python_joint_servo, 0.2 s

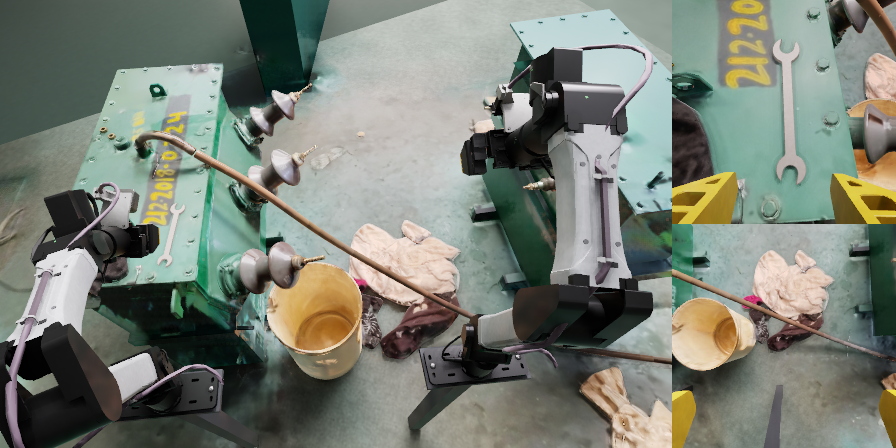R joints -12 76 98 -84 -5 -10, 270 -352 309, 47 -1 -88, 0 -100 1, 94. L joints 19 65 42 -29 16 20, 301 367 137, 66 -6 -75, -11 -99 -2, 48. Camera -193 -22 836, 56 -4 -83, -9 -100 -2
right.servo_j([-0.205, 1.322, 1.705, -1.470, -0.080, -0.179])
right.gripper.move(0.094)
left.servo_j([0.334, 1.129, 0.738, -0.506, 0.283, 0.348])
left.gripper.move(0.048)

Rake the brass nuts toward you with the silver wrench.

left.servo_j([0.379, 1.234, 0.502, -0.136, 0.411, 0.416])
left.gripper.move(0.047)
